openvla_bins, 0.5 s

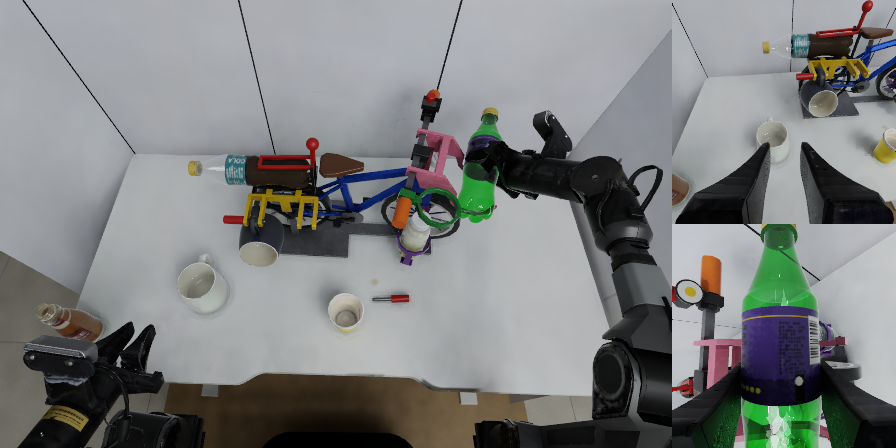R 270 -106 702, -41 -25 88, 72 49 48, 55. L -288 159 555, 13 -52 85, 99 11 -9, 25. Camera 850, -1 -49 -87

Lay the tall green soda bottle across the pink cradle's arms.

128 133 137 128 128 128 114 128 128 128 128 128 128 65
